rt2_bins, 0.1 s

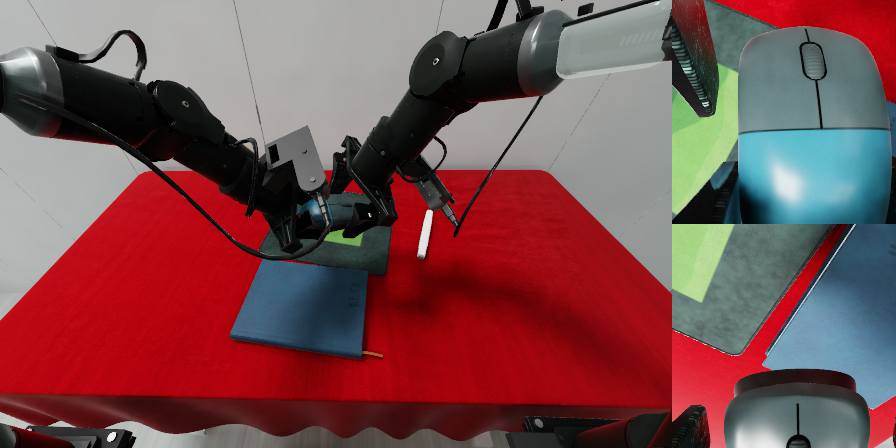R 302 -25 168, 3 45 -89, -95 -26 -17, 81. L 293 21 163, 30 -58 -76, -95 -25 -18, 57. Camera -16 -12 449, 71 0 -70, -1 -100 -1

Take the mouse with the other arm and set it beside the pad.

0 128 128 128 128 128 128 49 128 128 128 128 128 128 214
